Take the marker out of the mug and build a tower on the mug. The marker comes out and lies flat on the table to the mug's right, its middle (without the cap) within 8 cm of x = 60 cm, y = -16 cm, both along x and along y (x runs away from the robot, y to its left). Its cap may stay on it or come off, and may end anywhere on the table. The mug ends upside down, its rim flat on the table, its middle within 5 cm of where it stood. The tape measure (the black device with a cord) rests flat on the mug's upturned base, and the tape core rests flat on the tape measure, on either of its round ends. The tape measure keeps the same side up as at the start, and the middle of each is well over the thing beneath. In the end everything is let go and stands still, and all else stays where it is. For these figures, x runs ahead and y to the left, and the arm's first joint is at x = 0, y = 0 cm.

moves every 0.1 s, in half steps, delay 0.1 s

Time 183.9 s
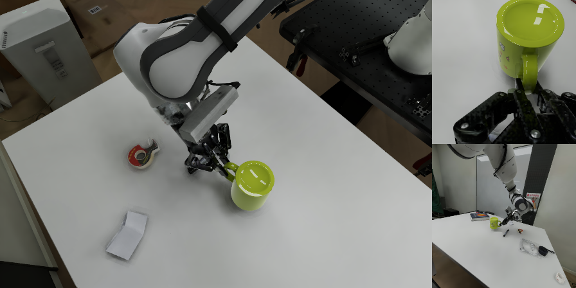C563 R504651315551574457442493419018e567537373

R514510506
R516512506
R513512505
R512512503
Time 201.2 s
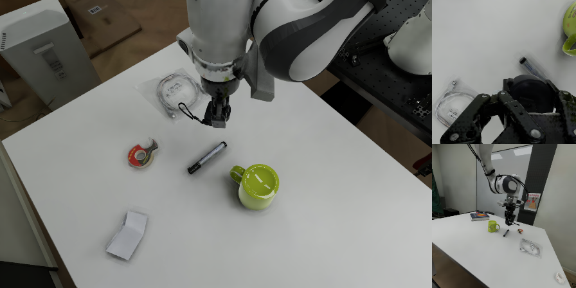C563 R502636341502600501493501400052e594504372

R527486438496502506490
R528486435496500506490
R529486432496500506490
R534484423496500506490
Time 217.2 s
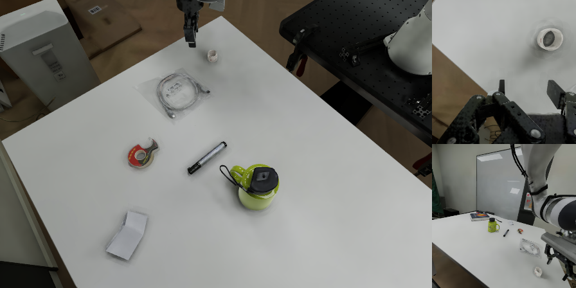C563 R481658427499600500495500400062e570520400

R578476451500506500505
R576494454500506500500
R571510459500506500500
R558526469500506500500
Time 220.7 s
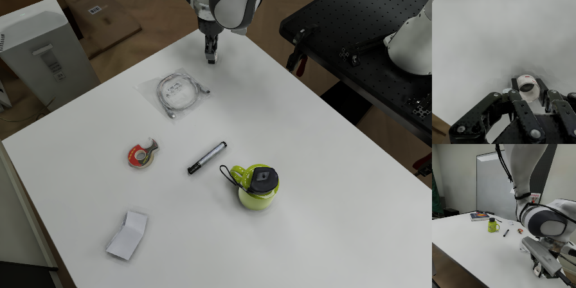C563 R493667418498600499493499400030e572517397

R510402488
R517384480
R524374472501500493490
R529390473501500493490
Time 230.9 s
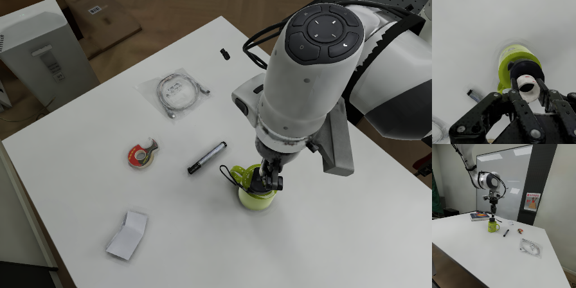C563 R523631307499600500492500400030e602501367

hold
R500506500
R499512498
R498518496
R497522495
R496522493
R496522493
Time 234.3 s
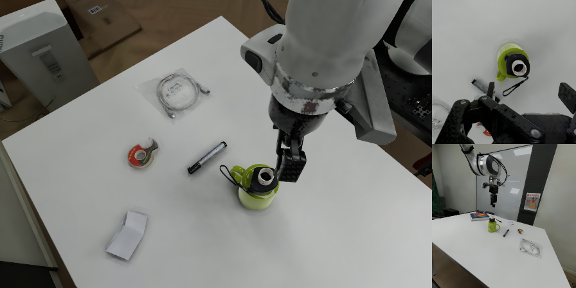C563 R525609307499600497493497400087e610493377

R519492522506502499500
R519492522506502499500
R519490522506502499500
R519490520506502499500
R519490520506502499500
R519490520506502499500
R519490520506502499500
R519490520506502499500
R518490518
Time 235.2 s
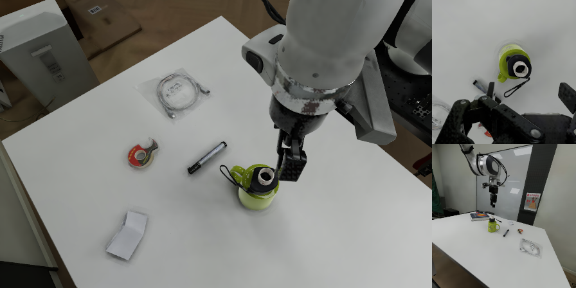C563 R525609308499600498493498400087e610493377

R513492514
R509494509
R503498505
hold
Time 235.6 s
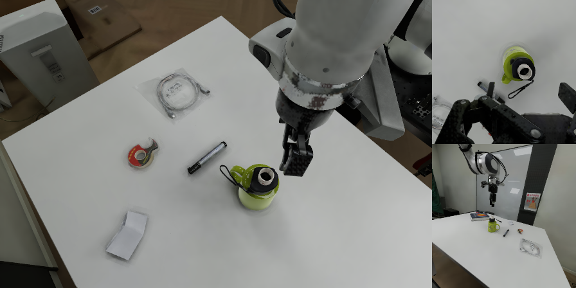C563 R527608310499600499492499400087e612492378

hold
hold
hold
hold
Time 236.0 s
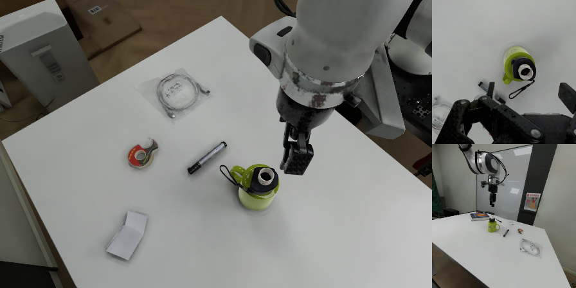C563 R528608310499600500492500400087e612492379

hold
hold
hold
hold
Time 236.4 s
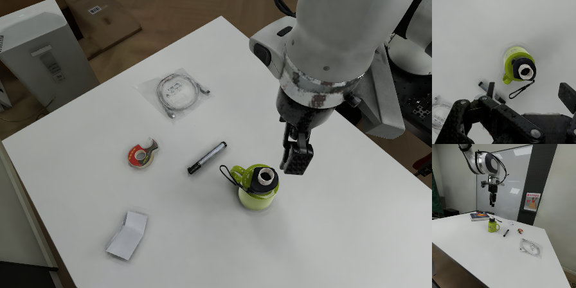C563 R527608310499600500492500400087e612492379

hold
hold
hold
hold
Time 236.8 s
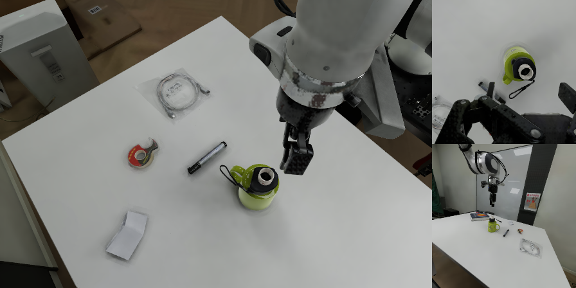C563 R527608310499600500492500400087e612492379

done
